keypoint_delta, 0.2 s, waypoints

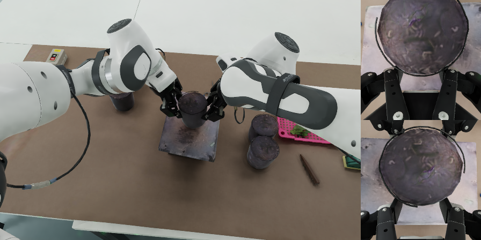R 79 690 489, -46 88 8, 17 0 99, 56. L -3 703 505, 43 90 -9, -18 -1 -98, 56. Camera 864, -1 84 55, 100 1 0

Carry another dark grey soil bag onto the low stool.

R481520497489494498493494506 L506510491514493494516491503
